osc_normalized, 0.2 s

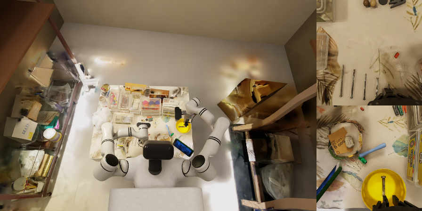R 378 -230 102, 0 0 -100, 100 0 0, 17. L 230 77 12, 0 0 -100, -5 -100 0, 1. Camera -122 6 1365, 46 -2 -89, 0 -100 2

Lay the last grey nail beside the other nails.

[0.000, 0.000, 0.000, 0.000, 0.000, 0.000, 0.45, -0.002, 0.001, -0.001, 0.000, 0.000, 0.000, 1.00]
